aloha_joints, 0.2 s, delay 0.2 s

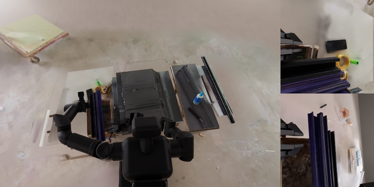R joints -37 -3 78 -90 -26 36 25, 239 294 -28, -17 83 -53, 99 15 -7, 21. L joints 88 111 56 -77 111 28 14, 500 525 -36, 46 9 -88, 16 -99 -1, 11. Camera -144 43 1265, 50 -3 -86, -5 -100 0
[1.543, 1.929, 0.985, -1.346, 1.946, 0.490, 0.248, 0.11, -0.646, -0.045, 1.359, -1.566, -0.453, 0.623, 0.438, 0.20]

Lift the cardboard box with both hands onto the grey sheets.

[1.567, 1.954, 0.983, -1.302, 1.941, 0.477, 0.205, 0.10, -0.667, -0.006, 1.406, -1.488, -0.478, 0.570, 0.420, 0.15]
